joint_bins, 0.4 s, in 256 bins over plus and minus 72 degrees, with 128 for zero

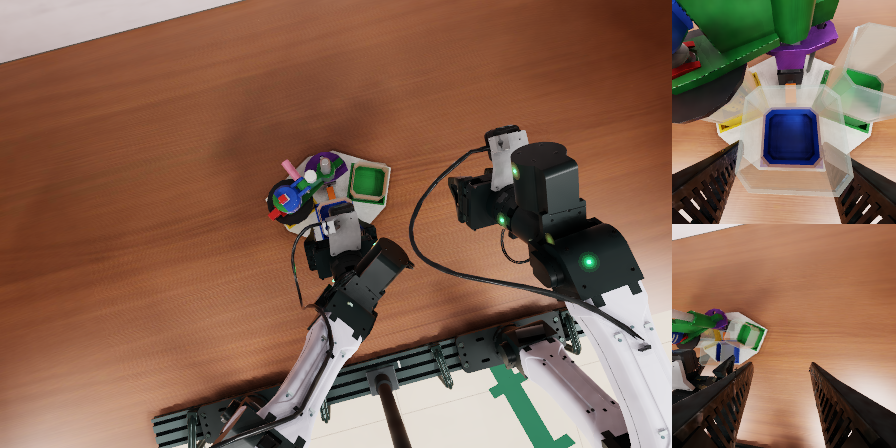R joints 5 71 62 -50 -6 10, 303 -205 201, 51 13 -85, -1 -99 -16, 60. L joints -53 101 48 -11 -33 -42, 290 13 43, 67 2 -74, -3 -100 -6, 81. Camera 263 22 888, 4 -1 -100, -26 -97 0

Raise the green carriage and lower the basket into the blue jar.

128 128 128 128 128 128 164 121 114 131 106 127 122 222
